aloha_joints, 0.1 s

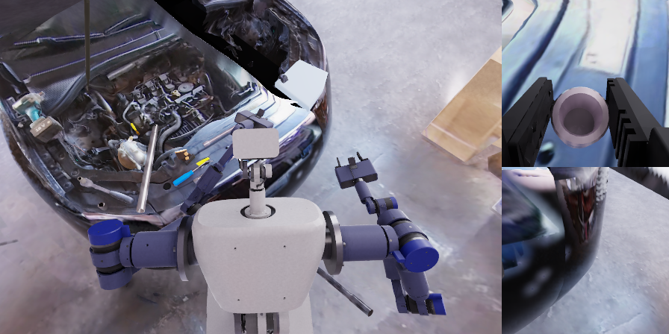R joints -82 65 113 -142 26 38 -8, 444 -421 45, 94 2 -34, 13 -95 29, 82. L joints 0 120 -56 -65 6 67 -12, 642 -49 87, 66 -41 -64, -54 -84 -3, 24. Camera -157 14 1156, 46 0 -89, -3 -100 -2
[0.007, 2.086, -0.980, -1.134, 0.100, 1.164, -0.203, 0.30, -1.427, 1.133, 1.968, -2.481, 0.448, 0.660, -0.146, 1.00]

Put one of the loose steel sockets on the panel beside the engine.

[-0.067, 2.114, -0.982, -0.979, 0.065, 1.077, -0.225, 0.14, -1.427, 1.133, 1.968, -2.481, 0.448, 0.660, -0.146, 1.00]
